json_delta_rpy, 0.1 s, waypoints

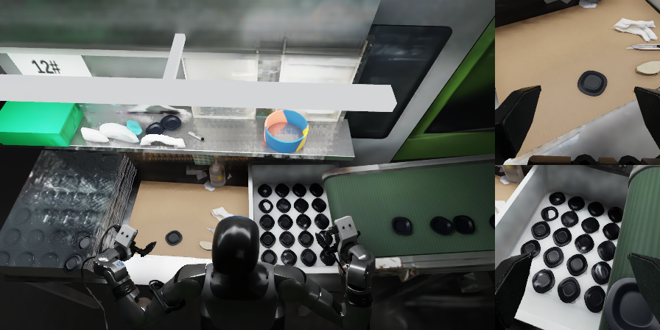R 163 -273 273, 75 32 -58, 38 -92 -3, 82. L 157 342 162, 70 -39 -59, -46 -89 4, 82. Camera -199 -20 1167, 56 1 -83, 3 -100 1

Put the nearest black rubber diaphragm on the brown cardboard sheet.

{"right": {"position": {"x": -7.9, "y": -23.9, "z": -5.6}, "rotation": {"roll": -4.6, "pitch": 3.0, "yaw": -1.2}}}
